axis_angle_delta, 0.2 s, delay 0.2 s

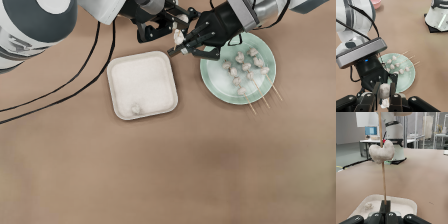R 277 -52 101, -46 86 -21, 88 47 1, 2. L 279 -52 262, -2 -70 -71, -100 4 -2, 17. Camera 1 -1 858, 19 -5 -98, 0 -100 5

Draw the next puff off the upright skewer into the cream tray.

right position: -0.2 -0.1 -0.5; rotation: -0.59 0.73 0.33 0.4; gripper: 0.0
left position: -6.6 6.4 -4.1; rotation: 0.74 0.29 -0.61 3.5; gripper: 0.5
